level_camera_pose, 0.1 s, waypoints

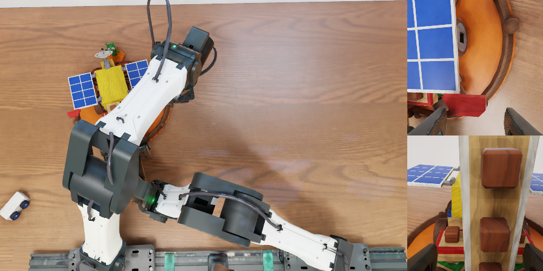R -209 792 293, -29 0 96, 96 -2 29, 64. L -106 764 366, -34 91 23, 93 28 24, 43. Camera 887, 0 95 32, 100 0 0
R448698323471500596596498529064 L474691342466591523593528524043

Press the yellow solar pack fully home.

R448698324472500596596499528064 L474685341467592524593527525042
